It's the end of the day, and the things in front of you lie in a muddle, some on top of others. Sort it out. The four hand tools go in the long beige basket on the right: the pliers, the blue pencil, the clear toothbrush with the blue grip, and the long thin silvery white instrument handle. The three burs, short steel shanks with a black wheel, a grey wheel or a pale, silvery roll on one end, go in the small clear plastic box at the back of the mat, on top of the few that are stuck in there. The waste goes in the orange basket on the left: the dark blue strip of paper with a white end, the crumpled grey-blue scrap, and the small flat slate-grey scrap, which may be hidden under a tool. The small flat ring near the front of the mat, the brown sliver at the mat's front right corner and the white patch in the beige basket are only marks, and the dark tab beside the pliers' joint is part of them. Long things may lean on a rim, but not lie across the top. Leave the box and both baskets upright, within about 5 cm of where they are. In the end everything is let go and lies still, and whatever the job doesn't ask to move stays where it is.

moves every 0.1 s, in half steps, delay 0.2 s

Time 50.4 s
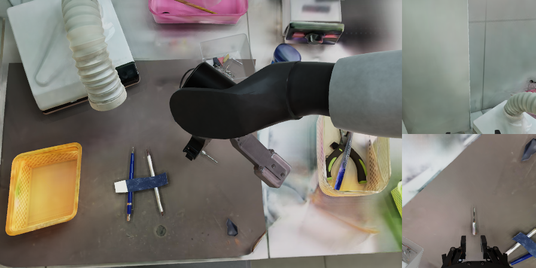C575 R511704299500600501440501420024e571591281 L409655324519529594598500480071e425680203

R496512501
R492526500500498500500
R492544500
R496556499
R500542498e502544508
R499524496e507532503
R498512498498498502476
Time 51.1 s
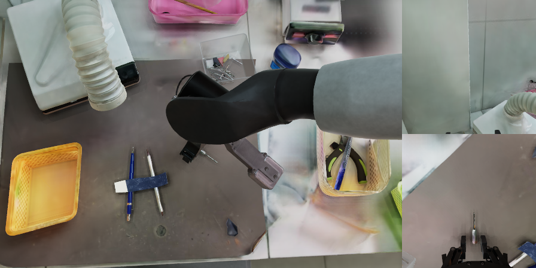C575 R510713300500600501441501419024e569596283 L409655324519529594598500480071e425680203

R500508500500498500476
R500504500500500500487
R500502500500500500493
R500490500500500500493
R500476500500500500493
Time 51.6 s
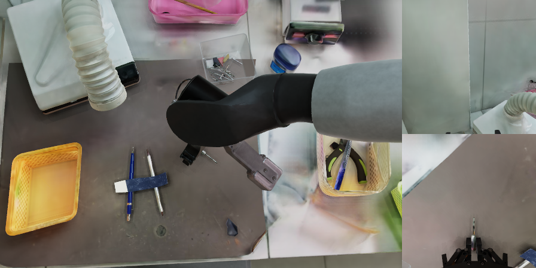C575 R510715299500600501442501419008e570600283 L409655324519529594598500480071e425680203

R502452510
R501438518
R499458516
R499484506
hold
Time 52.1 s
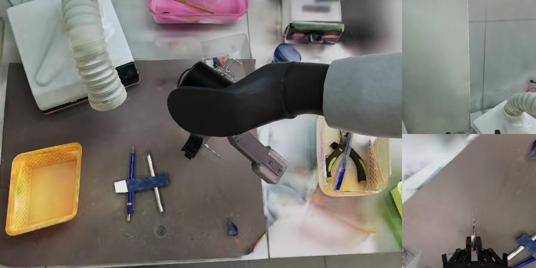C575 R511706301500600501442501419008e572595282 L409655324519529594598500480071e425680203

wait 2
R507476523
R513454548
R517454574502498502493
R517468574
R517478566e484480499
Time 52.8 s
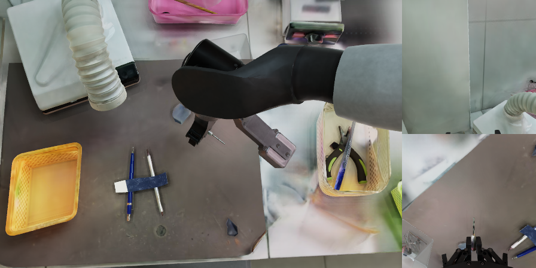C575 R513700307500600500443500418008e573592281 L409655324519529594598500480071e425680203

R517486566e472476501
R525490577504498497493
R524494573
R521506567
R520514570502498500493e459512510
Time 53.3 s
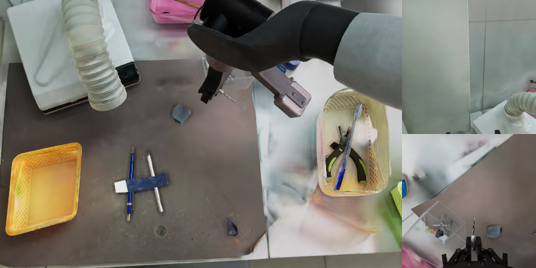C575 R517695324500600500444500417008e570591281 L409655324519529594598500480071e425680203

R518518562e461514510
R517524546
R510532533500498498493
R507526517
R503524507e503528504
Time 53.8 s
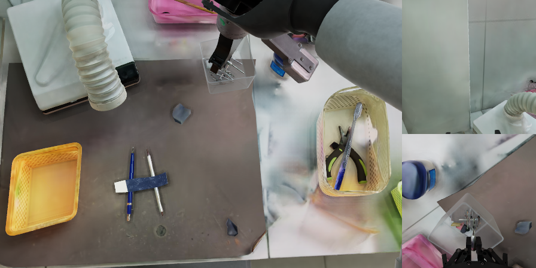C575 R521699339499600501445500416008e563595283 L409655324519529594598500480071e425680203

R501526504e509530504
R498528498
R500522502
R501516504
R500516502
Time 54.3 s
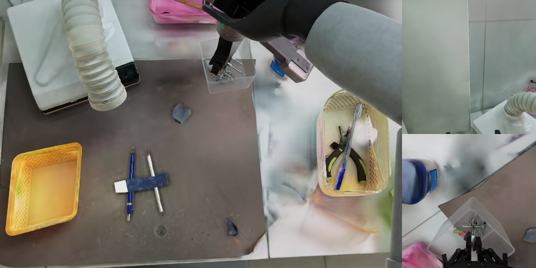C575 R522705340500600500446500416008e561601284 L409655324519529594598500480071e425680203

R500516500
R502516502
R503514504
R502508502
hold
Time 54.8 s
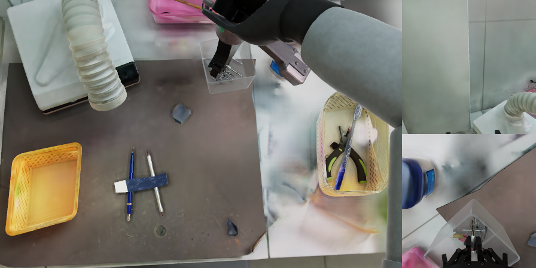C575 R522708340500600500446500416008e561603285 L409655324519529594598500480071e425680203

hold
hold
R500502500500498500514
R500502500500498500510
R500502500500498500507
hold
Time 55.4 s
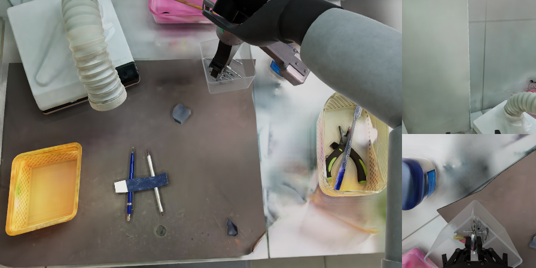C575 R522709341500600500446500416013e561604285 L409655324519529594598500480071e425680203

hold
hold
R500462492500510500500
R501424484500518500500
R498408458502524502500
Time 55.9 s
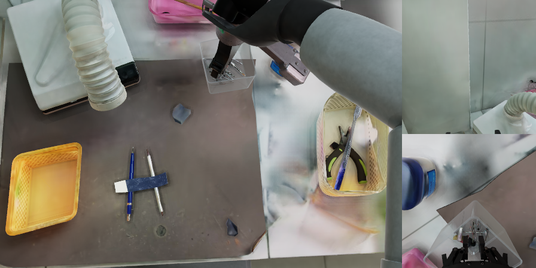C575 R522708340500600500446500416017e562603284 L409655324519529594598500480071e425680203

R501416431502528502500
R500442416498522502517e552430472
R503460422500518502517e527418472
R515472432504516497511
R512482455502512498500
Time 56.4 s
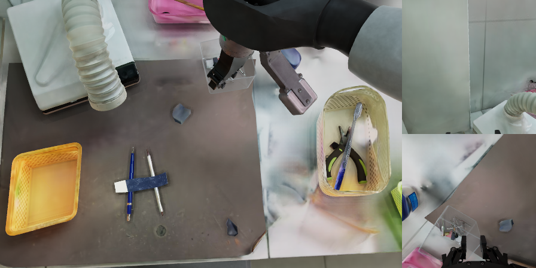C575 R522692325499600500429499430027e574591280 L409655324519529594598500480071e425680203

R507490454502512498500
R505494440502516500500
R508494427500516500500e533484479
R507494452500510498500e534504487
R500498449498512500500
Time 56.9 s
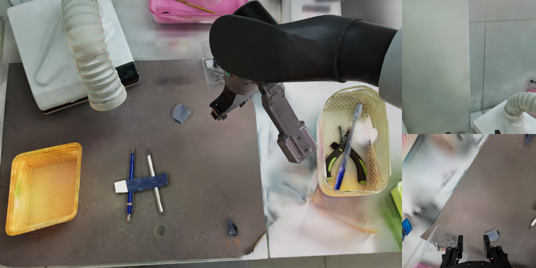C575 R523689310500600501419501441033e578579275 L409655324519529594598500480071e425680203

R500502435498516502500
R506504426500516500500e538506484
R505502450500512500500e537520491
R498506445498512502500
R500510437500516502500
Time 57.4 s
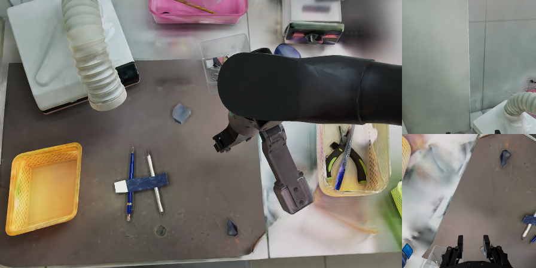C575 R525690296501600501412502452033e585579271 L409655324519529594598500480071e425680203

R504512424498516500500e529520492
R504508448498512500500e528526497
R500514447498512502500
R502522438500516500500
R504526428498516498500
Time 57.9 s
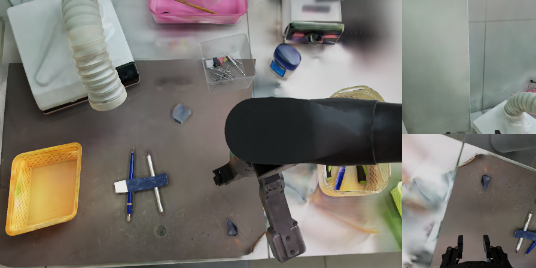C575 R525692282500600501407501464033e591584270 L409655324519529594598500480071e425680203

R504518448498512500500e517534503
R505520460498508500500e517540503
R499524465498510500500
R500524467498508500500
R501520473498506500500
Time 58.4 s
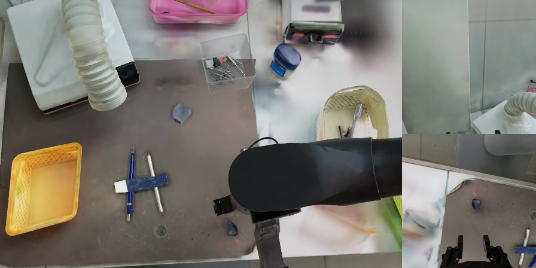C575 R526698270501600501403501476033e594590271 L409655324519529594598500480071e425680203

R502516477498506500500
R501512484
R501510485500502500500e504520501
R501510485500504500500e506522501
R499510484
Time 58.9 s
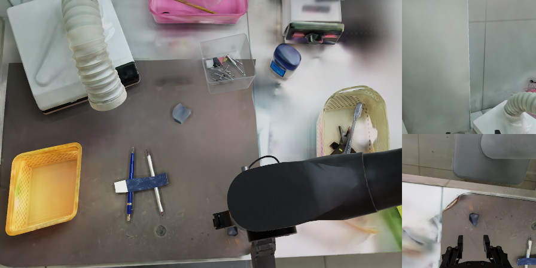C575 R526702265501600501402501482033e593593272 L409655324519529594598500480071e425680203

R500508488500504500500
R500506492
R501502494
hold
hold
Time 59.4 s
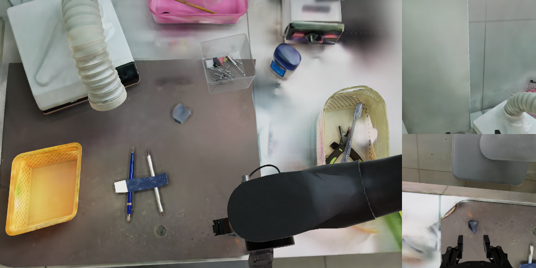C575 R526704262501600501401501485033e594597273 L409655324519529594598500480071e425680203

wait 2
R498514500
R498528502500502500500
R498534502
R500530502
R500524500e506530501
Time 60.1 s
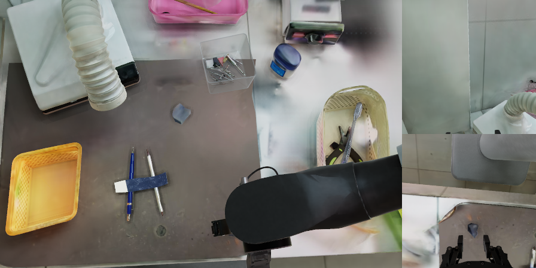C575 R526707262501600501401501485033e593599274 L409655324519529594598500480071e425680203

R500518500e510530498
R498516500
R500514502
R500512502
R500512500
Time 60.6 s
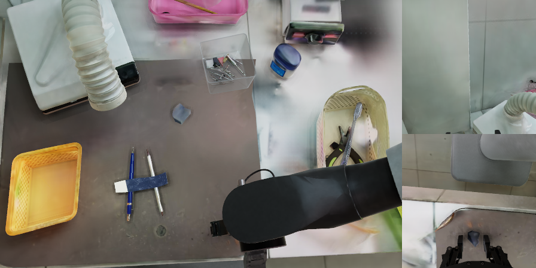C575 R526712262501600501401501485033e592604275 L409655324519529594598500480071e425680203

R498510502
R500508502e507516497
R500504502e509514496
R500504502
R500504502
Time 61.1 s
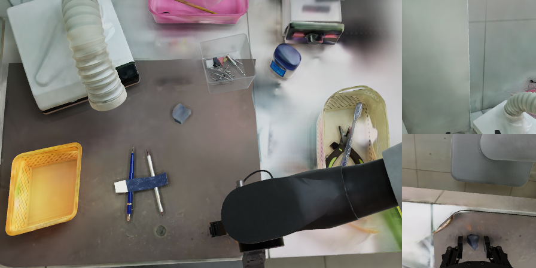C575 R526714262501600501401501485033e592606275 L409655324519529594598500480071e425680203

R502504502
R502504502
R502504502
R502504502
R502504502
R502504502498502502500
R502504502
R502504502500502500467
R502506502500502500467
R500504502500502500479
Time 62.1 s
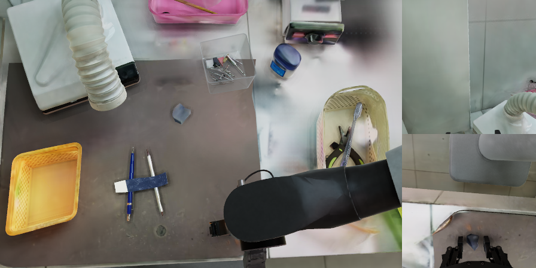C575 R526714262500600500401500485027e594607274 L409655324519529594598500480071e425680203

R500500502500500500485
R500500502500500500485
R500500502500500500485
R500488502
R500474502
R491452504
R483438505
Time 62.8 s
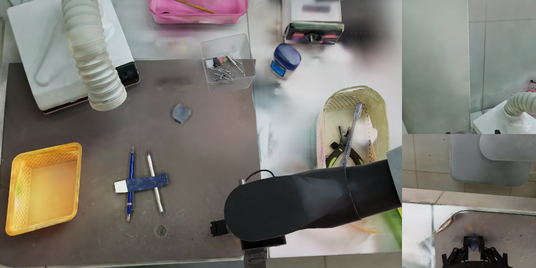C575 R526714262500600500401500486016e594606274 L409655324519529594598500480071e425680203

R485458507
R493484505
hold
hold
hold
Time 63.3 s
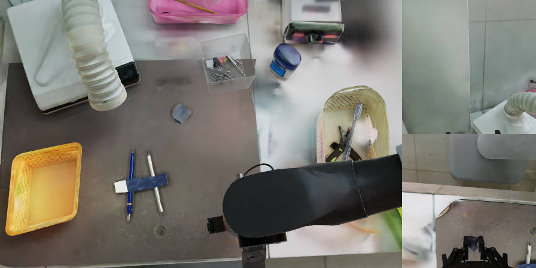C575 R524705263500600500401500486016e594602273 L409655324519529594598500480071e425680203

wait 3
R481488516497516505490
R461474532493532507490
R445470543495534507490
R441474540497530505490e463486519
R451480530497522505490e465482517
R449482530499522504490
R438482528497528505490
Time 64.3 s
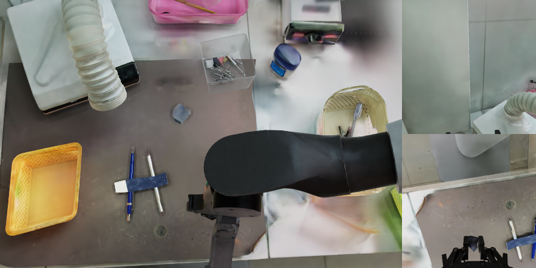C575 R513699269495600495401495511016e590601276 L409655324519529594598500480071e425680203

R445484521497522505490
R444488517497522505490
R434488515495528505490e454500517
R441490513495522505490e458496514
R442490515497522505490
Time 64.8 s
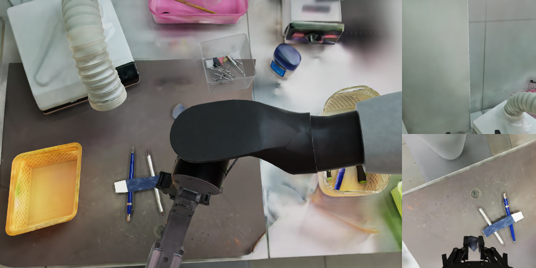C575 R499695274489599493406492533016e582601280 L409655324519529594598500480071e425680203

R434490515497528505490
R439494510497522505490
R438496506495522505490
R432496505495526505490
R440496506497522505490
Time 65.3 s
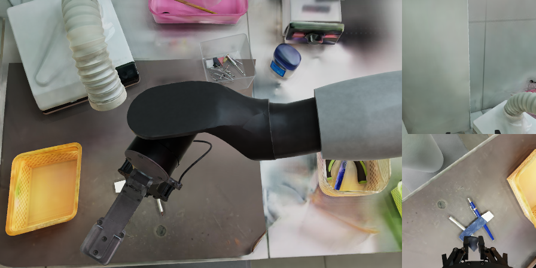C575 R484692277484598492416490553016e571603283 L409655324519529594598500480071e425680203

R440498504495522505490
R429498504493528507490
R437500502495522505490
R439502502495522505490
R431500503495528505490
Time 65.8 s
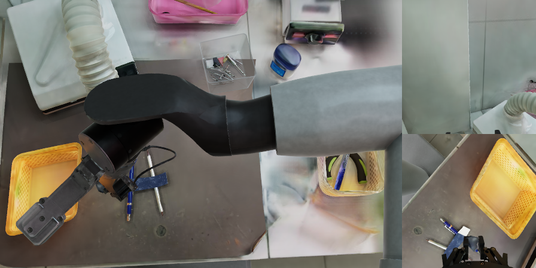C575 R468691278477597492431490571016e561609285 L409655324519529594598500480071e425680203

R441500499495522505490
R438504498495522505490
R431510501495528505490
R440510497495522505490
R455518497493526505490
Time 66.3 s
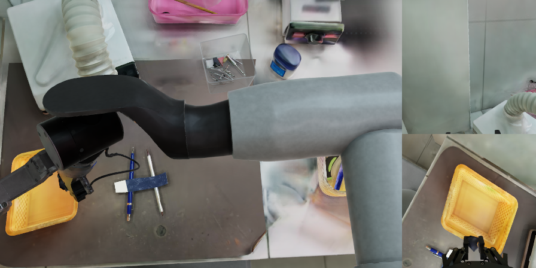C575 R452691280472596494449490585016e550617284 L409655324519529594598500480071e425680203

R457526500491534506490
R468536494489536506490
R480542494489536508490
R492546491493524505490e502554481
R498542490494510501490e502522491
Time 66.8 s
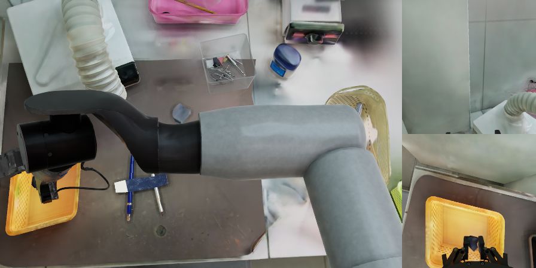C575 R441696281465594499475492597016e543631280 L409655324519529594598500480071e425680203

R502534502
R500530502500504500490
R500524500
R502520500e500496502
R503518504500504500490e501490504
